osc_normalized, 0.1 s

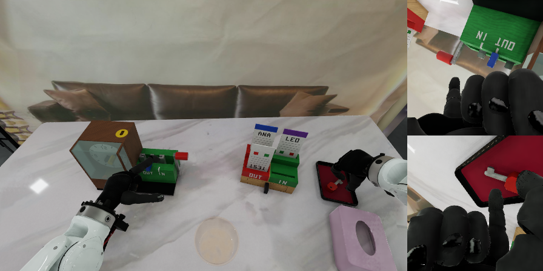R 510 -465 64, -13 -1 -99, -99 0 13, 23, tips -3 -141 184, 5 -170 177, -8 -135 90, 7 -131 85, 13 -128 73. L 470 130 121, 21 -86 -46, 98 21 5, 95, tips -71 98 181, -65 220 178, -19 137 89, -7 134 77, 6 123 69. Camera 169 -13 617, 71 0 -70, -1 -100 -1

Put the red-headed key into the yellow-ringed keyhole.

[0.031, -0.023, -0.045, 0.000, 0.000, 0.000, 0.54, 0.000, 0.000, 0.000, 0.000, 0.000, 0.000, 0.000, 0.000, 0.000, 0.000, 0.000, 0.000, 0.000, 0.000, 0.000, 0.000, 0.000, 0.000, 0.000, 0.000, 0.000, -1.00, 0.000, 0.000, 0.000, 0.000, 0.000, 0.000, 0.000, 0.000, 0.000, 0.000, 0.000, 0.000, 0.000, 0.000, 0.000]
